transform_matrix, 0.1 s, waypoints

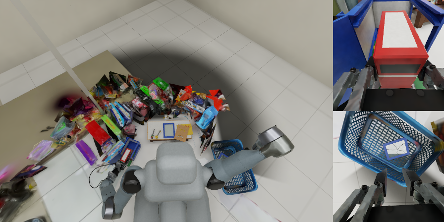R 164 -569 383, 0 0 -100, 76 65 0, 30. L 251 422 79, 83 -40 -38, -43 -90 0, 50. Camera -85 35 1647, 47 -1 -88, -3 -100 -1
right matrix: -0.647 0.763 -0.003 0.164 0.763 0.646 -0.004 -0.569 -0.001 -0.005 -1.000 0.383; gripper: 0.030
left matrix: 0.347 -0.430 0.834 0.251 -0.160 -0.903 -0.399 0.422 0.924 0.005 -0.382 0.079; gripper: 0.050

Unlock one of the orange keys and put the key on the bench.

right matrix: -0.640 0.768 0.003 0.164 0.768 0.640 -0.003 -0.569 -0.004 0.000 -1.000 0.383
left matrix: 0.340 -0.417 0.843 0.237 -0.155 -0.909 -0.387 0.431 0.927 0.001 -0.374 0.079; gripper: 0.009
